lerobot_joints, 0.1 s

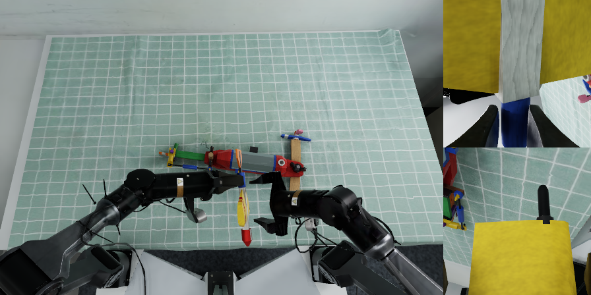R joints 35 55 -41 28 51 104, 142 -94 191, 20 58 -79, -95 -8 -30, 87. L joints -37 77 -40 77 -44 48, 185 -41 232, 14 -95 -28, 24 30 -92, 17. Camera 6 0 928, 36 -1 -93, -2 -100 0
{"right_j1.pos": 35.5, "right_j2.pos": 55.5, "right_j3.pos": -41.3, "right_j4.pos": 27.5, "right_j5.pos": 50.9, "right_j6.pos": 103.8, "right_grip.pos": 85, "left_j1.pos": -37.4, "left_j2.pos": 77.5, "left_j3.pos": -39.8, "left_j4.pos": 76.6, "left_j5.pos": -44.1, "left_j6.pos": 48.0, "left_grip.pos": 17}

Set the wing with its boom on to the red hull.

{"right_j1.pos": 35.5, "right_j2.pos": 55.5, "right_j3.pos": -41.3, "right_j4.pos": 27.5, "right_j5.pos": 50.9, "right_j6.pos": 103.8, "right_grip.pos": 86, "left_j1.pos": -37.4, "left_j2.pos": 77.5, "left_j3.pos": -39.8, "left_j4.pos": 76.6, "left_j5.pos": -44.1, "left_j6.pos": 48.0, "left_grip.pos": 2}
